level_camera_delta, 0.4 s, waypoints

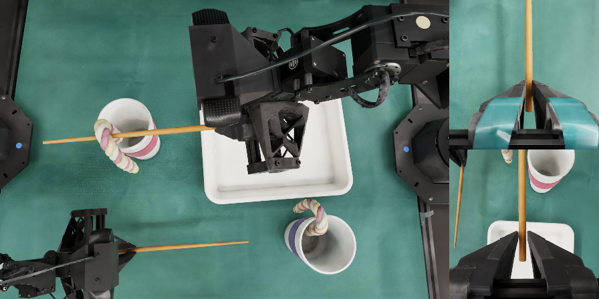R 10 395 110, -55 83 -7, -13 0 99, 5. L -149 612 -67, 56 83 4, 7 0 -100, 6. Camera 678, 3 98 19, 100 -3 0

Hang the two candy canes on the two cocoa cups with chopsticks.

R508635499502501492495 L500500500500500500494
